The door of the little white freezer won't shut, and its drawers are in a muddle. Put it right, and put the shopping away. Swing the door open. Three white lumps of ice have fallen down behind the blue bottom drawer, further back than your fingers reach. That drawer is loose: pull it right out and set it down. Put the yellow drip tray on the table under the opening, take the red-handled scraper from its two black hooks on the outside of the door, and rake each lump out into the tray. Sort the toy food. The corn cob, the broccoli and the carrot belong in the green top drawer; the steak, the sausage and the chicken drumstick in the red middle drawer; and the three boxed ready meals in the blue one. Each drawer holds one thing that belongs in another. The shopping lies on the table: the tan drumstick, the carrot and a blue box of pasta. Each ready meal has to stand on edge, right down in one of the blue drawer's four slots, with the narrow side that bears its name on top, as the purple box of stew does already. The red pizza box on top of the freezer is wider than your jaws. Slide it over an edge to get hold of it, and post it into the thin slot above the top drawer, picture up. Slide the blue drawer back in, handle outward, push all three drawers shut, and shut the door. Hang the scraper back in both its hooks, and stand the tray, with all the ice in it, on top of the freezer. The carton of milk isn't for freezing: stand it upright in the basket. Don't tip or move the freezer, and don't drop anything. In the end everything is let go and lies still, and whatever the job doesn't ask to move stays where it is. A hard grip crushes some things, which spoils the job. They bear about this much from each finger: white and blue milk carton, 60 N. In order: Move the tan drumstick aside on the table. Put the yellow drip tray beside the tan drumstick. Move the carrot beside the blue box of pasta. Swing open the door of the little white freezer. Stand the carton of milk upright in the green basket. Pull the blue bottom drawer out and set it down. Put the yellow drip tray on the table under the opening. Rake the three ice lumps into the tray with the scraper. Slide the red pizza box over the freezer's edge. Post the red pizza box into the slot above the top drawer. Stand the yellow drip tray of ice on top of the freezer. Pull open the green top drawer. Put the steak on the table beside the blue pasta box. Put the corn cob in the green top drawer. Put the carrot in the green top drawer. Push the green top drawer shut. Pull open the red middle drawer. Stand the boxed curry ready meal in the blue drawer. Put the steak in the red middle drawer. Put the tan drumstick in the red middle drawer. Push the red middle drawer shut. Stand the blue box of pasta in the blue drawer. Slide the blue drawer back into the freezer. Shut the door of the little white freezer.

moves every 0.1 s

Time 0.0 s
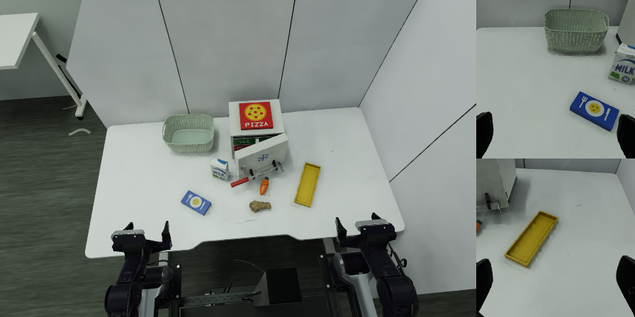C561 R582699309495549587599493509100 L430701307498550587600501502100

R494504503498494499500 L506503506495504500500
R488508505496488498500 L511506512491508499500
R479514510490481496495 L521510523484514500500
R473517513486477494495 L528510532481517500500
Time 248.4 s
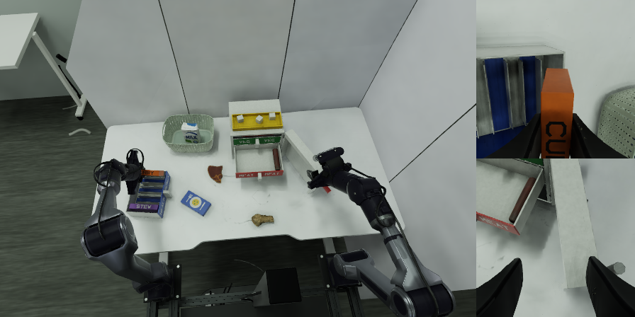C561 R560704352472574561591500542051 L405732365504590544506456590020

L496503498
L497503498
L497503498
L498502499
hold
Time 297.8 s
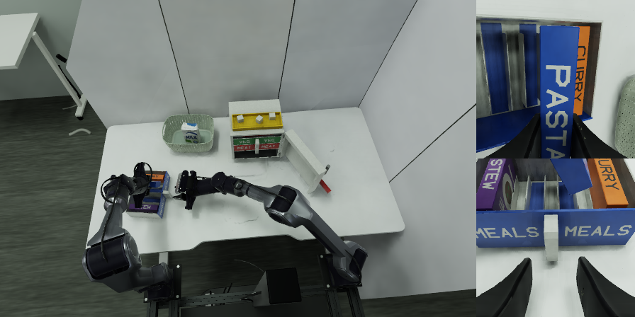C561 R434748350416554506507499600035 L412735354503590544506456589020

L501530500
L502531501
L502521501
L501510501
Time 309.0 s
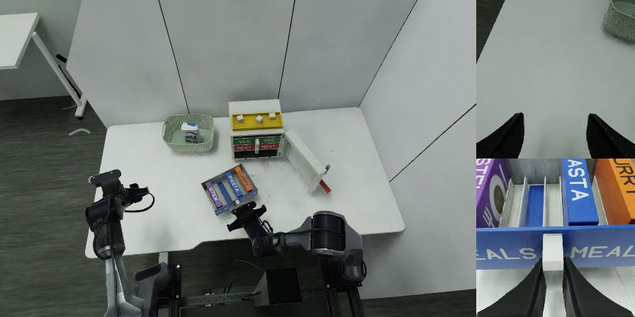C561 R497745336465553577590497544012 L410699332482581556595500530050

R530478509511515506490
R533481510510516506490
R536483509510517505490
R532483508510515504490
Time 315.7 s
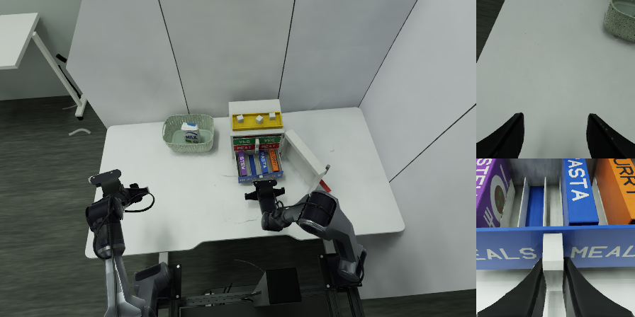C561 R518750363489549587599499513012 L410699332482581556595500530050

R505503502
R504503502
R504502501
R504502501
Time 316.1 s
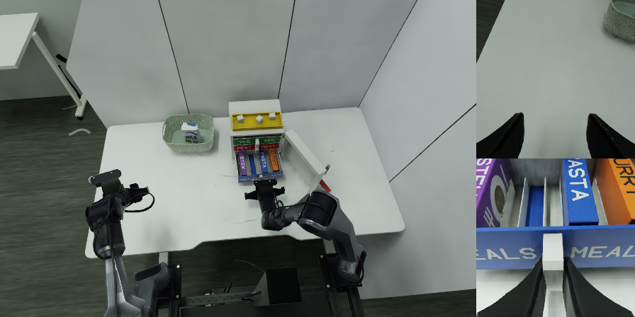C561 R518750364489549587599500512012 L410699332482581556595500530050

R504502500
R503502500
R503502500
R503502500
R503502500
R503502500
R503502500
R502502500
R502502500
R502502500
R502501500
R502501500
R502501500
R502501500
R502501500
R502501500
R502501500
R498499508498502500490
R494497515497504500490
R491496525496505500490
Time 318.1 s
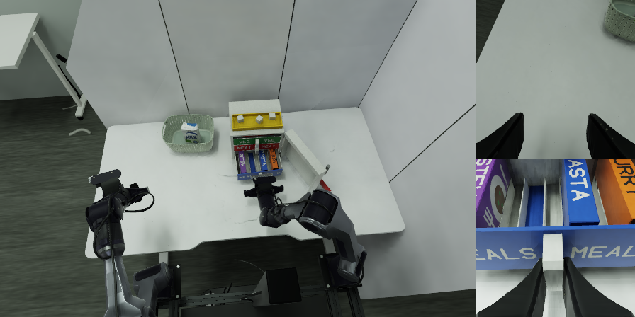C561 R517749367491551586599500510012 L410699332482581556595500530050

R490495530496505500490
R492497535498503500490
R494498534
R495499531
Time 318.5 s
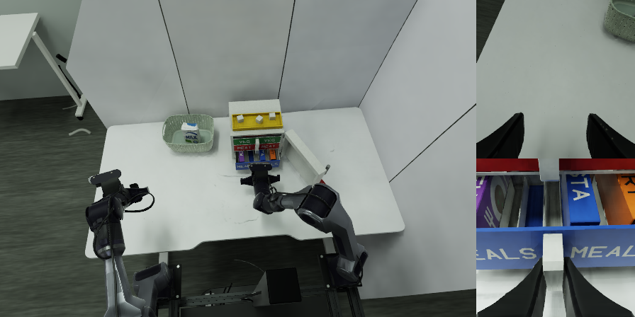C561 R516748378495553585600500506012 L410699332482581556595500530050

R495499522
R496499519
R496500517
R496499517
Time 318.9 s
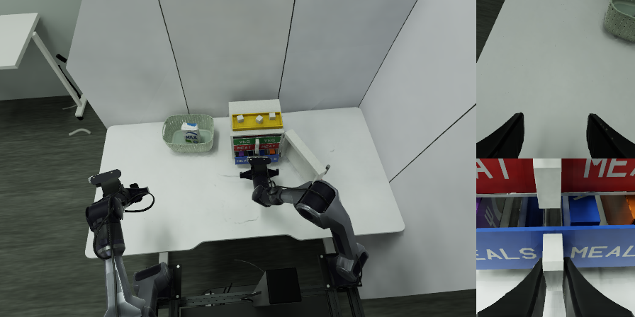C561 R515748383496553584600500505012 L410699332482581556595500530050

R496499515
R496500513
R496500512
R496500512
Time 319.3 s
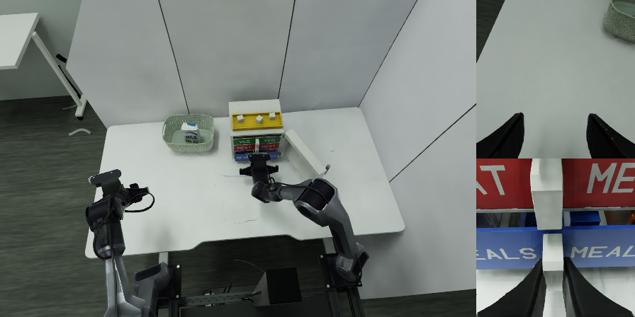C561 R515748386496553584600500505012 L410699332482581556595500530050

R496500512
R496500510
R496500507
R496500504
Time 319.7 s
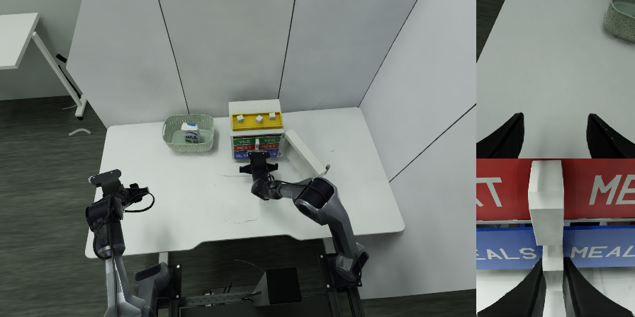C561 R515748389496553584600500505012 L410699332482581556595500530050

R496500503
R496500503
R496500503
R496500501
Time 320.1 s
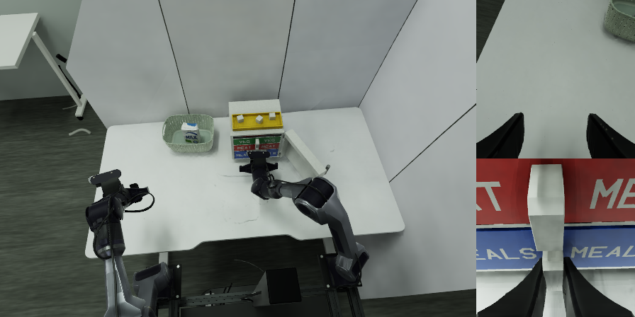C561 R515748390496553585600500505012 L410699332482581556595500530050

R496500500
R496500500
R497500500
R497500499
R497500499
R497500499
R497500499
R497500499
R497500499
R497500499
R498500499500500500521
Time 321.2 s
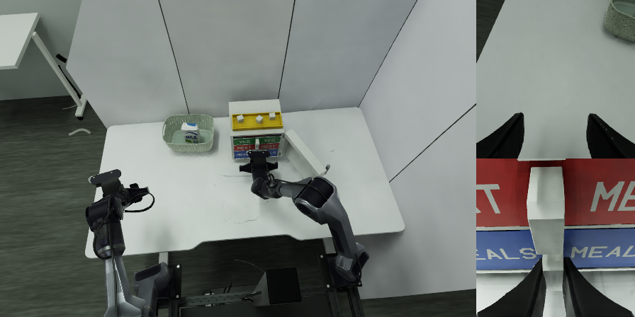C561 R515748390496553585600500505014 L410699332482581556595500530050

R498500499500500500521
R497501498500499500515
R494502497
R494502497
R494502497
R495502497
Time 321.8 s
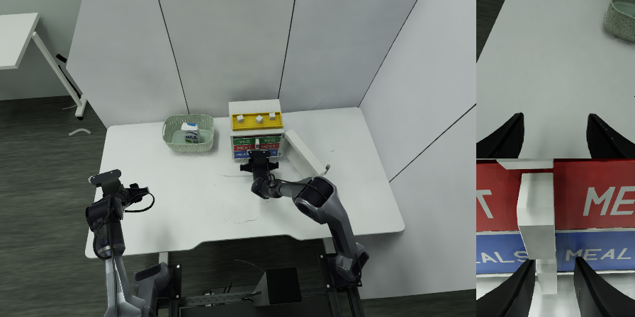C561 R516748391497552585600500504031 L410699332482581556595500530050

R496493485
R497485472
R502465469499496503500
R507448472499493506500
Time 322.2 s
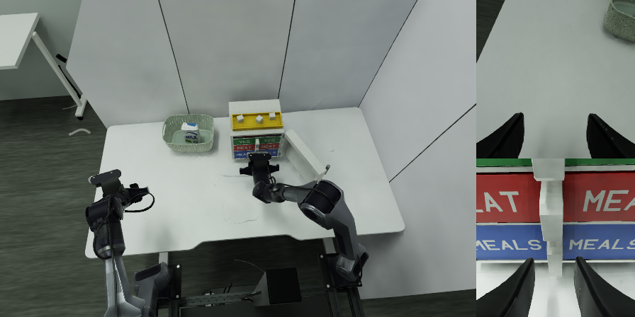C561 R515740384493552585600501508031 L410699332482581556595500530050

R511435481500490509495
R513431487501487510495
R520433490502485508493
R525435489503483506495
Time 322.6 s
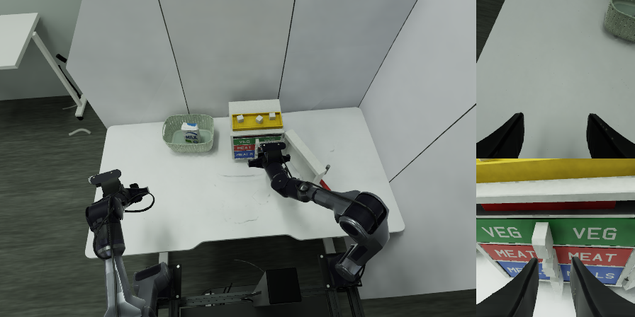C561 R519719381478548585598512519025 L410699332482581556595500530050

R540450485501481500491
R553464482499481495493
R563484479496483490491
R566496477494484487494
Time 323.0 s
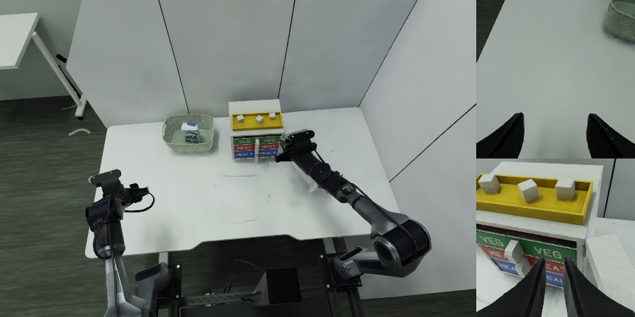C561 R539702379463548580592509538012 L410699332482581556595500530050

R566503476491484486494
R566505476489484486500
R556505478487479486500
R547501481486474487500
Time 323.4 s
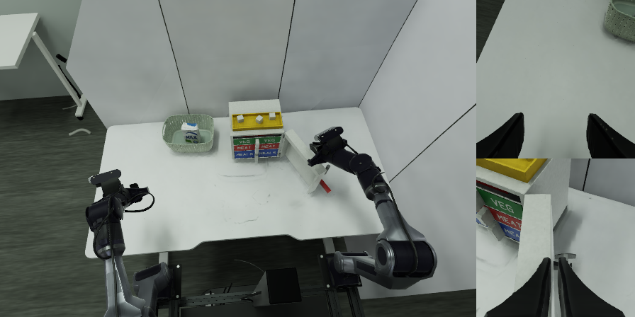C561 R563703374459562567585499553006 L410699332482581556595500530050

R530511483487473489495
R518523485487474492495
R499532483491484496500
R487535481495493499500
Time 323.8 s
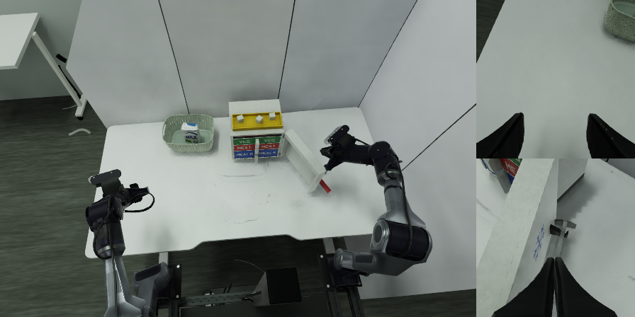C561 R569710370453574548570498571000 L410699332482581556595500530050

R470524473498501501500
R457512467499506502500
R447500468500509504500
R441499470499510505500
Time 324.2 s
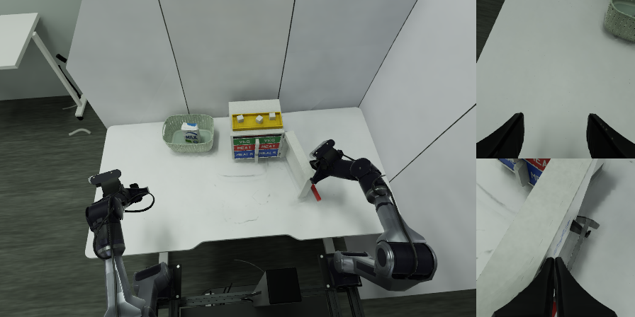C561 R557714361457574551574497567000 L410699332482581556595500530050

R438500477499510504500
R438500484499510504500
R438499494499510504500
R438500501499511504500
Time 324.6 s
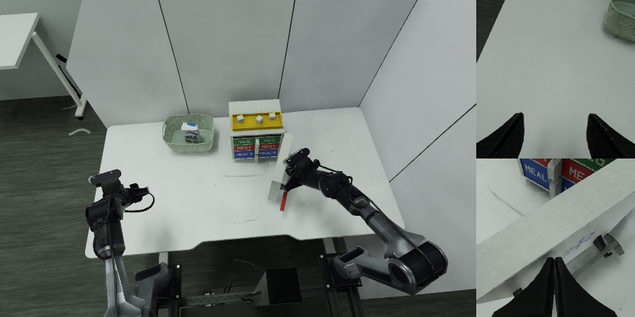C561 R537714355461574554580499560000 L410699332482581556595500530050

R440500512499511503500
R441499519500511503500
R445498528500510503500
R449498533499510502500
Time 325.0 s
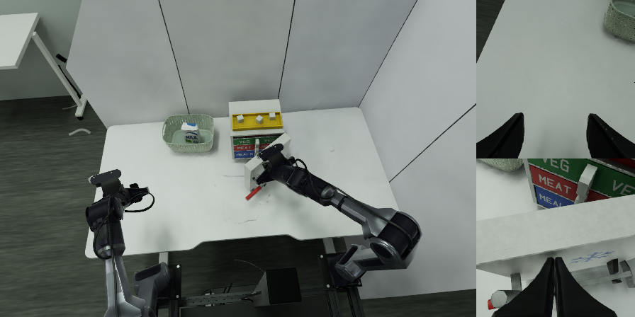C561 R517714363466574559586500550000 L410699332482581556595500530050

R457498537499510501500
R462499539499509501500
R473500535499508500500
R481500530499507500500
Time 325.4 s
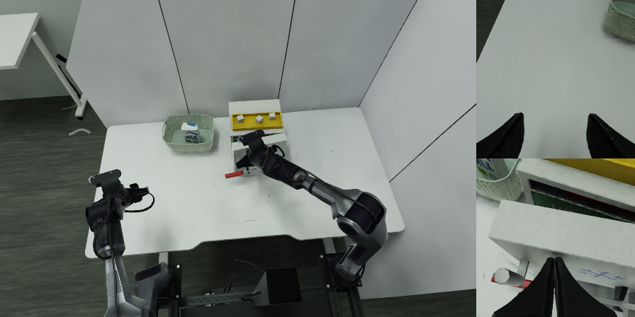C561 R505713376471573562591500542000 L410699332482581556595500530050

R488501522499505500500
R493501517499504500500
R497502509
R500502504
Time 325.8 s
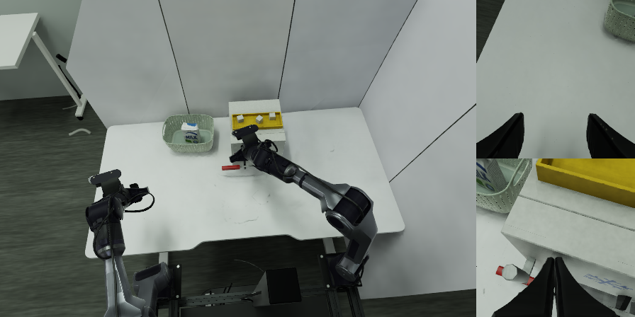C561 R502713380474574562592499539000 L410699332482581556595500530050

R500501504
R500501504
R500501504
R500501503
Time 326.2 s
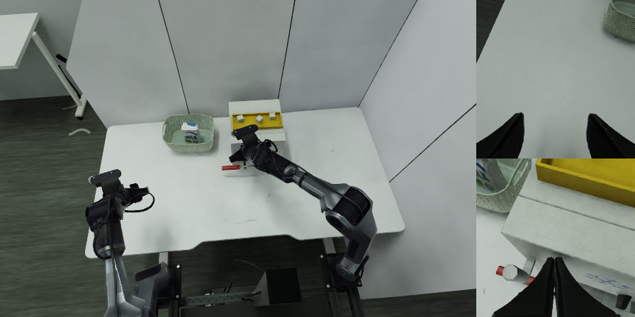C561 R501714380474574562592500539000 L410699332482581556595500530050

R501501503
R501501503
R501501503
R500501503
R500501503
R501501503
R501501503
R504490494
R508480485
R523474474500500500514
R537473463499500500509
R552485459498499499515
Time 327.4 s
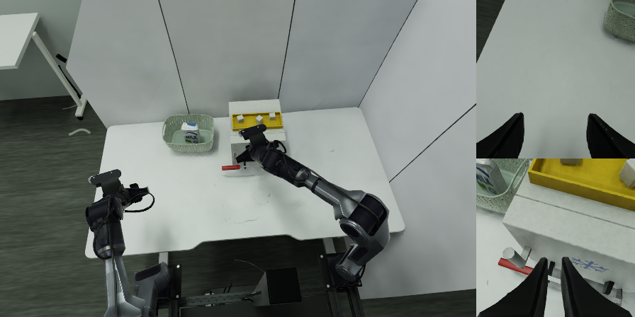C561 R509705374473572564592501538012 L410699332482581556595500530050

R562496460498499498510
R566502463498499498519
R566502464499498499514
R565501465499498500519
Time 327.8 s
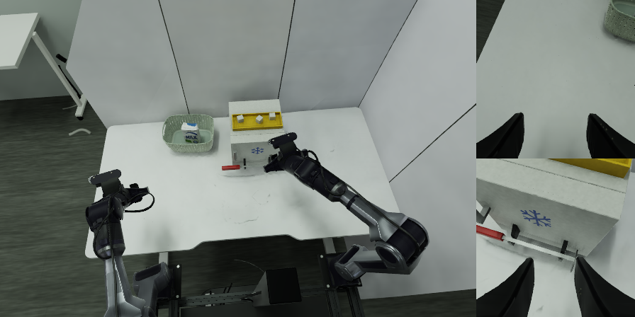C561 R532704365474573563592499538035 L410699332482581556595500530050

R564501465499497500513
R561502465499497500511
R557503465499497500506
R545503470499497500500
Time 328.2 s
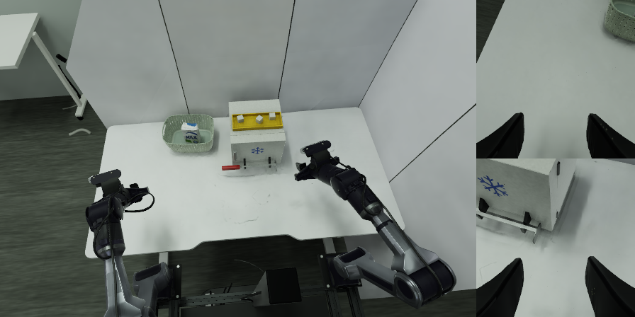C561 R554703357474572564592499538050 L410699332482581556595500530050

R534505473498496499500
R516505480498496500500
R504506485497496500500
R497505489497497501500
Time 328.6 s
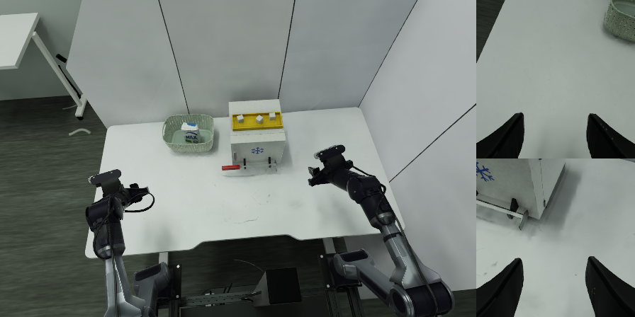C561 R562703354474573564592498540050 L410699332482581556595500530050

R496505490497498501500
R495505491498498502500
R495504491498499502500
R496504493
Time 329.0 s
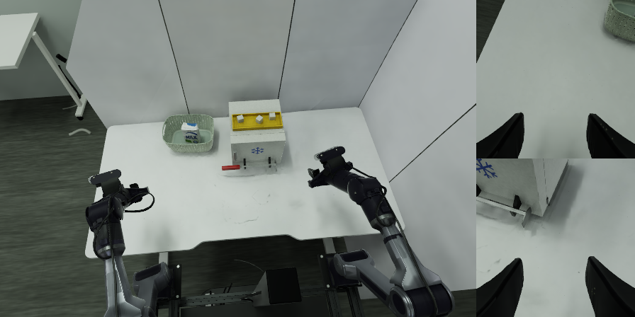C561 R561704352473573563591499541050 L410699332482581556595500530050

R497502495
R498501497
R498501499
hold
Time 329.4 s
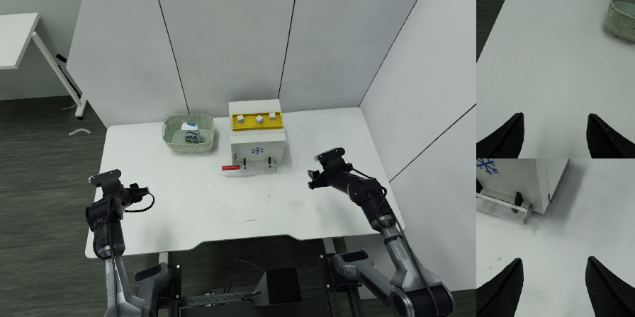C561 R561704351472574562591500541050 L410699332482581556595500530050

hold
hold
hold
hold
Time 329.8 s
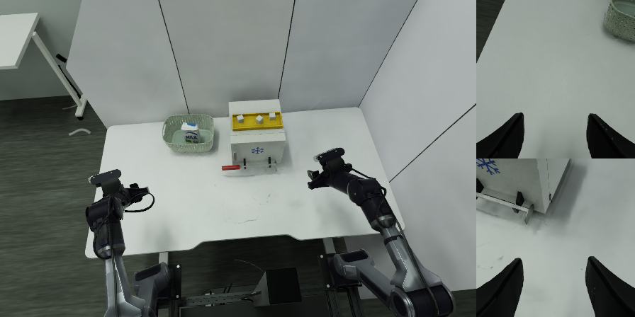C561 R561704351472574562591500541050 L410699332482581556595500530050

hold
hold
hold
hold
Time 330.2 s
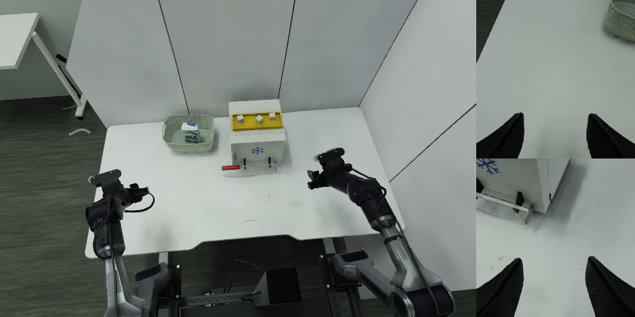C561 R561704351472574562591500541050 L410699332482581556595500530050

hold
hold
hold
hold
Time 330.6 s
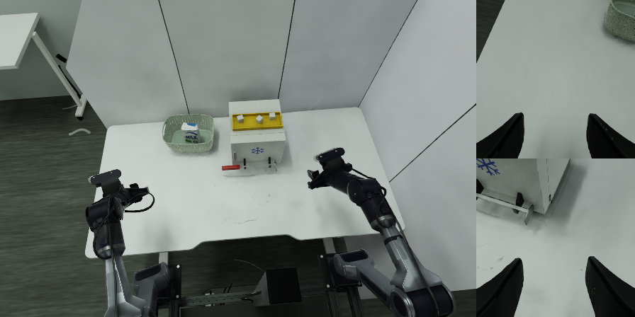C561 R561704351472573562591500541050 L410699332482581556595500530050

hold
hold
hold
hold
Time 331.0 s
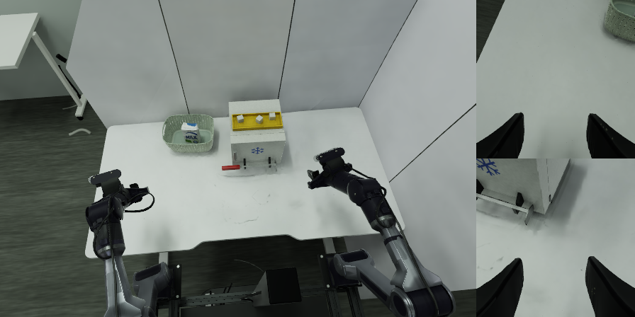C561 R561704352472573562591500541050 L410699332482581556595500530050

done
